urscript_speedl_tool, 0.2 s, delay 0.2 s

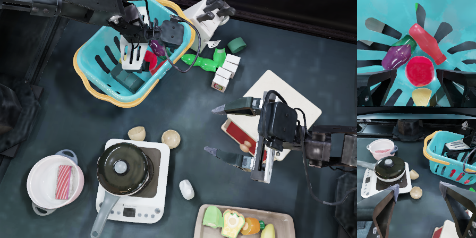R 63 504 128, -90 38 22, 22 -5 97, 62. L -82 660 363, 20 97 11, -8 13 -99, 62. Camera 706, 0 96 28, 100 0 0

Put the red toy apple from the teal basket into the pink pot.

speedl(in_tool([0.000, 0.000, 0.000, 0.00, 0.00, 0.00]), a=5) # right
rq_move(0) # right
speedl(in_tool([0.001, 0.001, -0.002, 0.00, 0.00, 0.00]), a=5) # left
rq_move(0) # left
